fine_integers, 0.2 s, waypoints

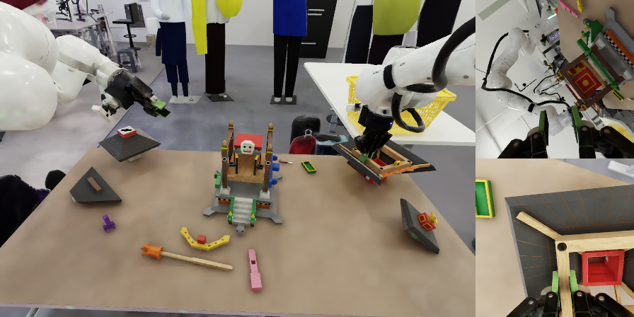R 620 -397 94, 0 0 -100, 38 -93 0, 15. L 564 236 269, -50 -83 -24, 48 -3 -88, 35. Camera -101 18 577, 82 1 -57, 3 -100 2
62028,-39727,9428,-30784,-6021,0,1488,56420,23639,26936,-11471,-21434,18935,3468

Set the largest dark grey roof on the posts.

61699,-38992,13174,-30844,-6017,51,47,55357,21438,29032,-14621,-21910,18168,8212
